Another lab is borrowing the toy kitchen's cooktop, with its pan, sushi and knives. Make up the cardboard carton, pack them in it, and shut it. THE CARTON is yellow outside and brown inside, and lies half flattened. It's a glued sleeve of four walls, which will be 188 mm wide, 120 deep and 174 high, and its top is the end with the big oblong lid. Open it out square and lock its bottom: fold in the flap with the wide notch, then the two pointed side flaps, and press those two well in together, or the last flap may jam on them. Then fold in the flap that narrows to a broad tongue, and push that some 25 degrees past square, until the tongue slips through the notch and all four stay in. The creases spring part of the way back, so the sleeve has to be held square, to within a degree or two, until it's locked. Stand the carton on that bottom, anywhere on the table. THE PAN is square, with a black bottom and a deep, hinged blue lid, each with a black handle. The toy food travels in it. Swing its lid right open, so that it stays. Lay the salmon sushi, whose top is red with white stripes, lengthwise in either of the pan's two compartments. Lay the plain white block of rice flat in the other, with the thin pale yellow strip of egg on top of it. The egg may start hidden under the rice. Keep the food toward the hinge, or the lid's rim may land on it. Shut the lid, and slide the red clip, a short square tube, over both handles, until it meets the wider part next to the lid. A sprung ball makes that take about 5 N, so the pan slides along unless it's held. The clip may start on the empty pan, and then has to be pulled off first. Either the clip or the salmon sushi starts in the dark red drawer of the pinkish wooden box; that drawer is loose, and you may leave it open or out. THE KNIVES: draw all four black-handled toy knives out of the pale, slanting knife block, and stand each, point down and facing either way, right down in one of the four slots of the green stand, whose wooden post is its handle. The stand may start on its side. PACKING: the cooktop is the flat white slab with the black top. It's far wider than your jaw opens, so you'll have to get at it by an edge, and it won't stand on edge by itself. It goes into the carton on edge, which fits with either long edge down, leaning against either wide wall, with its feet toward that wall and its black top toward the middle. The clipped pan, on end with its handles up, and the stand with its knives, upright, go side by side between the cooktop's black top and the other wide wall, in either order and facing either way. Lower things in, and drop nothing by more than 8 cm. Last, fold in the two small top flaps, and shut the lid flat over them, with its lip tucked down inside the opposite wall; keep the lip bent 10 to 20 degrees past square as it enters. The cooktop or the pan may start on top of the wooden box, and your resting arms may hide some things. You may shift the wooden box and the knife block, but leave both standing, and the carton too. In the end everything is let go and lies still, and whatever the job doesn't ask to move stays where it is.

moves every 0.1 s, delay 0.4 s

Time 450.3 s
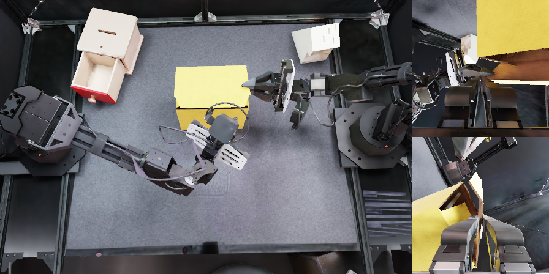C573 R518698343400499496501593464004 L518694323548545575416498554000

R501501497
R500501498
hold
hold
hold
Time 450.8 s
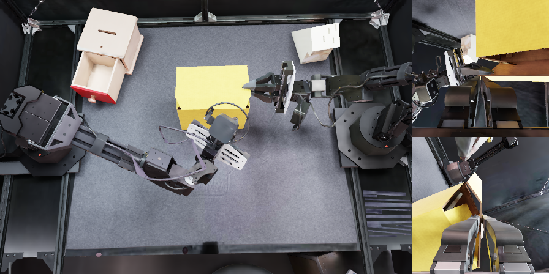C573 R519699343400500496501593463003 L518695323548545575416498554000

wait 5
L501496504
L503491508
L502489514
L502491517
L502493518
L501498518
R500500500497500500498 L500504512
R500499500494500500498 L500508506
R500499500494500500498 L500510501
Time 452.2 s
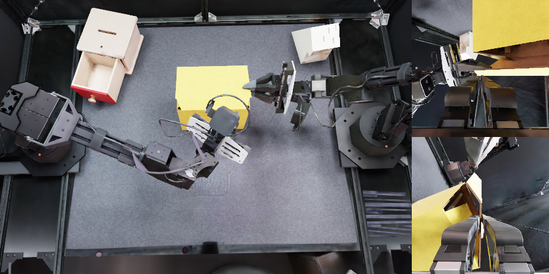C573 R519699343400500496501593463003 L518692327548545575416498554000

R500499500496500500498 L500509501
R500500499 L501509502
R500500497 L501511503
R500500496 L501512507
R500500495 L500515511
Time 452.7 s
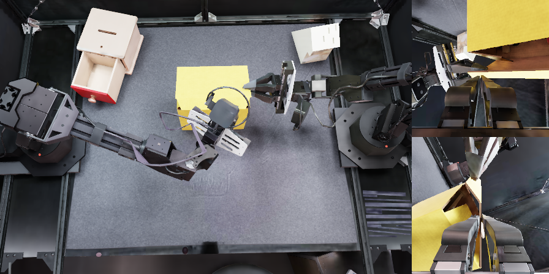C573 R519699343400500496501592460002 L518693331548545575416499554000

R500500495 L499515515
R500501495 L499515519
R500500494 L499514521
R500500494 L499512523
R500500493 L498512525
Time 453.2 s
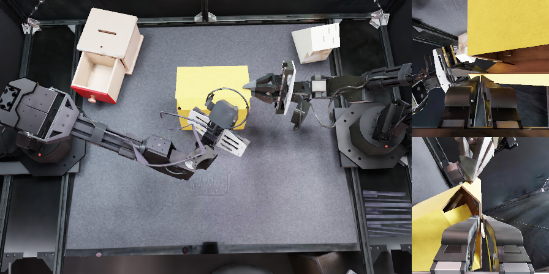C573 R519699343400500497501591459002 L518695332549545575417499555000

R500500492 L498512528499497501500
R499500492 L497511531499496501500
R500500492 L497511533500496501500
R500500491 L496509529500495501500
R500501492 L496506526500495501500
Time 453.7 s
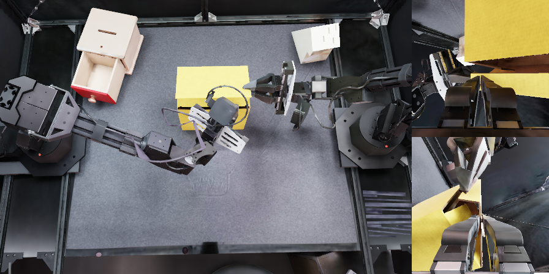C573 R519699343400500498501591459003 L519698334551545573418499558000

R499500494 L496503519500495501500
R500500494 L496502515500495501500
R500500495 L496500513500495501500
R500500494 L497499512500495501500
R500500496 L498497509501496501500
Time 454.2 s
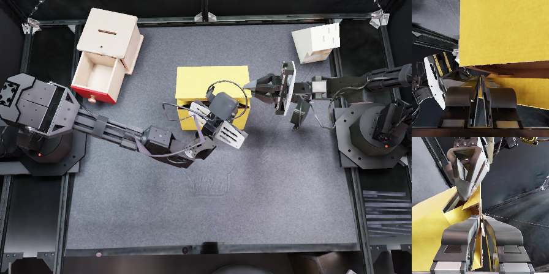C573 R519699343400500498501591458003 L519700337552545573419499558000

R500500496 L499496507501496500500
R499500497 L499496505501497500500
R499500498 L500497504501497500500
R499501498 L500497504
R499500498 L501499505
